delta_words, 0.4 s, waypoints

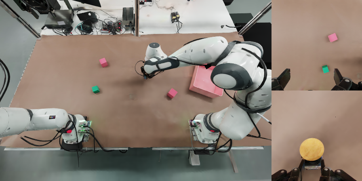R 86 880 464, -9 99 -13, 73 -3 -68, 32. L -473 380 554, -2 100 5, 100 1 7, 85. Camera 935, -1 94 35, 100 1 0

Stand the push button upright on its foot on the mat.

R right 9 up 8 away 2 tipaway 17 cw 1 tipright 15 close 32
